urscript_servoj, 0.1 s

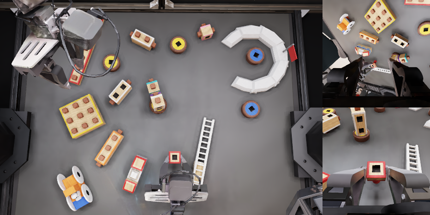R joints 28 41 -6 -50 92 134, -41 -37 57, 86 -1 -52, 0 -100 1, 30. L joints 43 -2 8 -28 92 56, 141 179 233, -46 -21 -86, 87 -29 -39, 50. Camera 3 0 712, 14 0 -99, 0 -100 0
servoj([0.4855, 0.7231, -0.1092, -0.8728, 1.6064, 2.3357]) # right
rq_move(117) # right
servoj([0.7419, -0.0283, 0.1483, -0.4932, 1.6007, 0.9737]) # left
rq_move(30) # left

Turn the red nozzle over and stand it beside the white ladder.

servoj([0.4826, 0.7332, -0.1051, -0.8824, 1.6041, 2.3552]) # right
rq_move(255) # right
rq_move(27) # left
